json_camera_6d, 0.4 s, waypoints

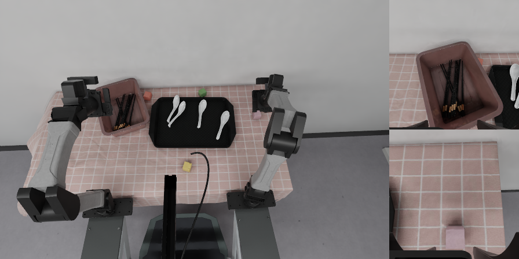R 321 -89 1087, -2 -1 100, 100 -2 2, 56. L -370 -80 880, -1 -34 94, 100 -3 0, 73. Camera 979, 0 -48 -88
{"right": {"position": [0.321, -0.089, 1.087], "rotation": [-0.016, -1.000, -0.012, 1.000, -0.016, 0.018], "gripper": 0.056}, "left": {"position": [-0.370, -0.080, 0.880], "rotation": [-0.031, -0.939, -0.341, 0.999, -0.032, -0.002], "gripper": 0.073}}

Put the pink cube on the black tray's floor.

{"right": {"position": [0.321, -0.077, 1.093], "rotation": [-0.018, -1.000, 0.013, 1.000, -0.018, 0.019], "gripper": 0.056}, "left": {"position": [-0.372, -0.076, 0.872], "rotation": [-0.037, -0.936, -0.349, 0.999, -0.042, 0.007], "gripper": 0.074}}
